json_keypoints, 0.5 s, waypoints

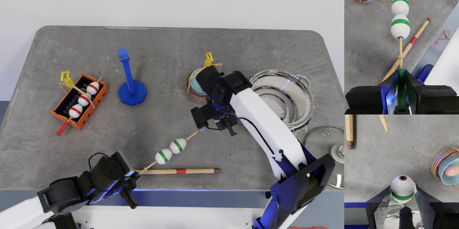R 341 -170 162, 18 -18 -97, 94 33 12, 41. L 151 96 132, 37 -49 -79, -80 -60 0, 13. Camera -6 -1 852, 45 -1 -89, 1 -100 2
{"right": {"points": [319.2, -148.4, 277.4, 312.7, -180.5, 158.0, 369.7, -160.4, 165.0]}, "left": {"points": [106.4, 155.4, 226.2, 138.3, 86.3, 132.0, 164.3, 106.1, 132.0]}}

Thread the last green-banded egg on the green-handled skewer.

{"right": {"points": [303.9, -115.9, 266.4, 321.0, -145.1, 150.9, 337.3, -133.6, 152.1]}, "left": {"points": [106.4, 155.6, 226.0, 143.3, 90.4, 131.8, 159.2, 102.5, 131.8]}}
